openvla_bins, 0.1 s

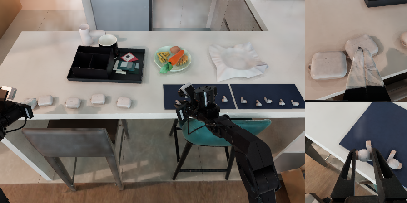R 107 11 883, -50 -22 84, 80 -48 35, 23. L -487 -5 872, 29 -49 82, 96 19 -22, 0. Camera 749, 1 -62 -79

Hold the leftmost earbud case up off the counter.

128 129 128 127 128 128 0 122 132 127 126 125 126 101
